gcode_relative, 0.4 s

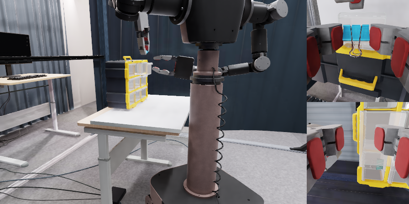R 489 52 294, 63 76 14, 7 12 -99, 53. L 498 118 367, 24 -22 -95, -67 67 -32, 40. Camera -808 679 355, 88 -42 -23, -43 -90 0

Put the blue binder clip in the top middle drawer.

T2 G91 G1 X7.0 Y-6.8 Z-3.6 A-0.2 B-0.6 C0.0 S39.4
